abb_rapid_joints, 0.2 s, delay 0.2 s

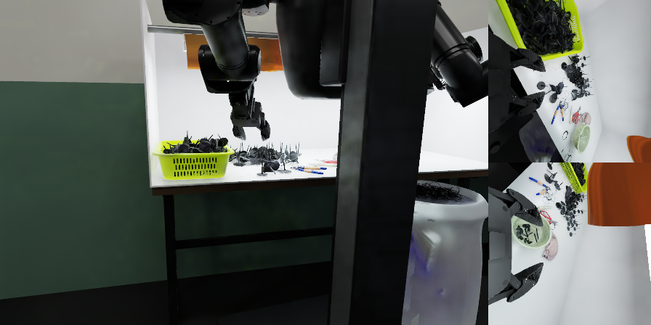R joints 31 -7 -60 -139 -1 43 78, 269 -444 225, 76 31 -57, 38 -93 0, 92. L joints 79 29 4 -152 5 14 -4, 185 153 133, 70 -41 -58, -51 -86 0, 53. Camera -742 484 245, 93 -30 -19, -31 -95 0
T_ROB_R: MoveAbsJ [30.8,-7.0,-60.0,-139.1,-1.5,42.8,78.5], vmax, fine, tool0;
T_ROB_R: g_MoveTo 92.4;
T_ROB_L: MoveAbsJ [78.9,28.5,4.0,-152.4,5.2,14.3,-4.0], vmax, fine, tool0;
T_ROB_L: g_MoveTo 53.2;

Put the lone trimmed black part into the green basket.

T_ROB_L: MoveAbsJ [78.9,29.2,3.4,-151.7,4.7,13.9,-4.2], vmax, fine, tool0;
T_ROB_L: g_MoveTo 52.2;
